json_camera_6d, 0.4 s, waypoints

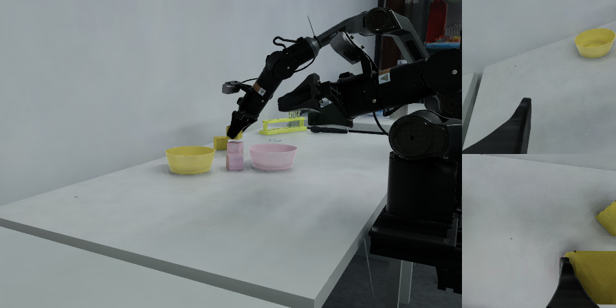R 9 -60 1192, -52 77 37, 37 -20 91, 33. L 115 -72 710, -82 17 55, 57 14 81, 100. Camera 245, 0 -98 -20
{"right": {"position": [0.009, -0.060, 1.192], "rotation": [-0.773, -0.609, 0.179, 0.365, -0.196, 0.910], "gripper": 0.033}, "left": {"position": [0.115, -0.072, 0.710], "rotation": [-0.060, -0.975, 0.215, 0.571, 0.144, 0.808], "gripper": 0.100}}

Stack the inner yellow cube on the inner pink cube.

{"right": {"position": [0.009, -0.052, 1.194], "rotation": [-0.776, -0.604, 0.182, 0.366, -0.197, 0.909], "gripper": 0.000}, "left": {"position": [0.115, -0.072, 0.710], "rotation": [-0.060, -0.975, 0.215, 0.571, 0.143, 0.808], "gripper": 0.100}}
